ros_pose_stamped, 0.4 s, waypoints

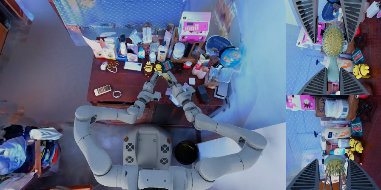R 625 -111 204, 86 40 -31, -31 -7 -95, 71. L 649 -31 185, 90 -40 -18, -24 -10 -97, 29. Camera 77 51 1323, 34 1 -94, 4 -100 0
right_pose: {position: {x: 0.6249, y: -0.1110, z: 0.2038}, orientation: {x: -0.665, y: 0.458, z: -0.300, w: 0.507}}
right_gripper: {position: 0.0712}
left_pose: {position: {x: 0.6490, y: -0.0312, z: 0.1848}, orientation: {x: -0.476, y: 0.603, z: -0.568, w: 0.295}}
left_gripper: {position: 0.0294}

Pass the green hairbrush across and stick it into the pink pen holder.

right_pose: {position: {x: 0.6233, y: -0.1082, z: 0.1979}, orientation: {x: -0.667, y: 0.461, z: -0.296, w: 0.505}}
right_gripper: {position: 0.0656}
left_pose: {position: {x: 0.6485, y: -0.0317, z: 0.1845}, orientation: {x: -0.476, y: 0.604, z: -0.567, w: 0.295}}
left_gripper: {position: 0.0233}
